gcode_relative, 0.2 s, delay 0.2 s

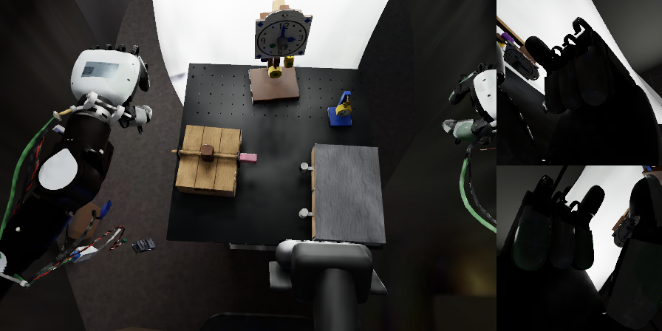R 462 -284 231, 39 52 -76, -92 18 -34, 29, tips 40 99 69, 43 47 77, 23 76 1, 39 72 -12, 53 71 -25. L 444 294 248, 36 -55 -75, 92 10 37, 26, tips 33 -99 75, 36 -50 82, 15 -76 10, 30 -76 -4, 44 -76 -15. Camera 114 81 784, 36 2 -93, 6 -100 0

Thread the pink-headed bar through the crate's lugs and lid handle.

M2
